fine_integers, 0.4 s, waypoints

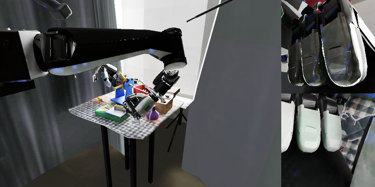R 334 -94 85, 37 70 -61, 79 11 60, 29, tips 52 101 66, 58 49 73, 21 78 1, 33 77 -15, 45 76 -30. L 480 155 90, -26 -78 -56, 96 -17 -21, 13, tips 28 -99 67, 31 -62 74, 12 -85 1, 27 -83 -11, 43 -81 -24. Camera -200 -564 416, 75 55 -37, 59 -81 0
33395,-9374,8536,-15377,-22682,-13330,2944,5227,10114,6590,5809,4907,7267,2143,7843,130,3312,7662,-1460,4549,7604,-3027,47979,15524,8961,17841,16669,-11384,1256,2839,-9881,6724,3070,-6194,7367,1173,-8480,116,2746,-8310,-1129,4334,-8125,-2378

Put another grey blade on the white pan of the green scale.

33822,-10300,10136,-7904,-26917,-15685,3493,5232,10000,6566,5806,4960,7249,2144,7843,131,3306,7660,-1464,4548,7604,-3027,48043,15654,9142,17696,16723,-11179,0,2839,-9883,6725,3067,-6237,7351,1171,-8480,114,2745,-8310,-1129,4331,-8125,-2381
